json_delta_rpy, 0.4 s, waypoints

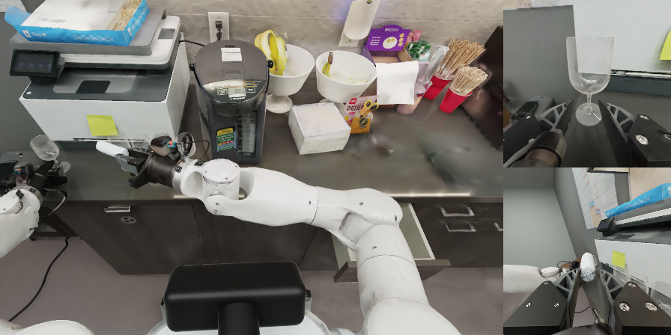R 437 263 248, 44 90 -8, 86 -44 -25, 15. L 568 572 40, 93 13 -34, 13 -99 0, 41. Camera -5 1 756, 61 -6 -79, -5 -100 4

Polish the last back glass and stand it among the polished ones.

{"right": {"position": {"x": 0.0, "y": 0.0, "z": 0.1}, "grip": 0.00}, "left": {"position": {"x": 23.3, "y": -2.0, "z": -7.8}, "rotation": {"roll": 0.2, "pitch": -0.2, "yaw": -0.4}, "grip": 0.48}}
